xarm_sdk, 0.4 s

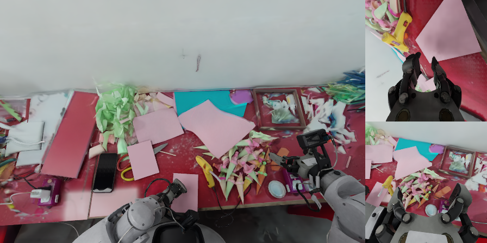R 360 -347 234, 79 21 -57, 26 -97 0, 121. L 269 4 56, 43 -50 -75, -50 55 -66, 24. Camera 184 12 800, 44 -4 -89, -4 -100 3
right.set_servo_cartesian([359.7, -347.4, 234.5, 179.6, -55.3, 15.3])
right.set_gripper_position(850)
left.set_servo_cartesian([269.1, 4.2, 55.7, -138.6, -0.9, -138.5])
left.set_gripper_position(169)

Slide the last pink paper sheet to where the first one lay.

left.set_servo_cartesian([254.6, -5.1, 39.0, -139.8, 0.4, -141.7])
left.set_gripper_position(161)
